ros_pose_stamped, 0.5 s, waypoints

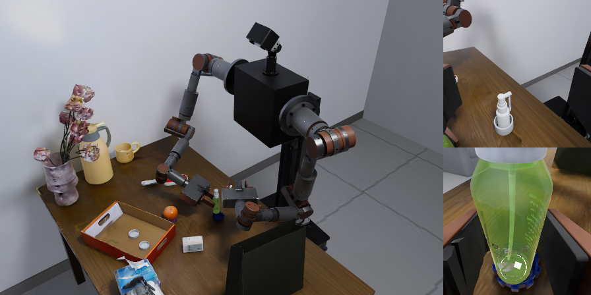R 390 52 92, -50 79 -35, 85 53 0, 32. L 311 119 207, -48 -87 -14, -88 48 -2, 69. Base. Head 0 50. Camera 1063 1204 1307, -43 -70 -56, -85 53 0
right_pose: {position: {x: 0.3903, y: 0.0525, z: 0.0920}, orientation: {x: -0.399, y: -0.718, z: -0.275, w: 0.500}}
right_gripper: {position: 0.0320}
left_pose: {position: {x: 0.3105, y: 0.1191, z: 0.2070}, orientation: {x: 0.380, y: -0.652, z: 0.339, w: 0.562}}
left_gripper: {position: 0.0687}
base: {forward: 0.0000, left: 0.0000, turn_left: 0.000}
head: {pan: 0.000, tilt: 0.872}

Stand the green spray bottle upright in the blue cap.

right_pose: {position: {x: 0.3900, y: 0.0597, z: 0.0920}, orientation: {x: -0.399, y: -0.718, z: -0.275, w: 0.500}}
right_gripper: {position: 0.0276}
left_pose: {position: {x: 0.3096, y: 0.1184, z: 0.2070}, orientation: {x: 0.385, y: -0.651, z: 0.335, w: 0.562}}
left_gripper: {position: 0.0680}
base: {forward: 0.0000, left: 0.0000, turn_left: 0.001}
head: {pan: 0.000, tilt: 0.867}
